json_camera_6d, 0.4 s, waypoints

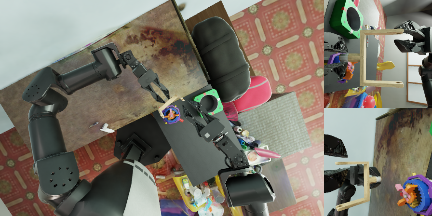R 102 -13 547, -58 -70 42, -75 65 7, 22. L 20 -39 651, 63 70 34, -76 65 8, 18. Camera 819, 0 11 -99
{"right": {"position": [0.102, -0.013, 0.547], "rotation": [0.320, 0.273, 0.907, -0.753, 0.655, 0.068], "gripper": 0.022}, "left": {"position": [0.020, -0.039, 0.651], "rotation": [0.170, 0.307, -0.937, -0.756, 0.650, 0.076], "gripper": 0.018}}

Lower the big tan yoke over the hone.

{"right": {"position": [0.075, -0.047, 0.565], "rotation": [0.334, 0.285, 0.898, -0.754, 0.653, 0.073], "gripper": 0.023}, "left": {"position": [0.020, -0.039, 0.651], "rotation": [0.170, 0.308, -0.936, -0.756, 0.650, 0.076], "gripper": 0.000}}
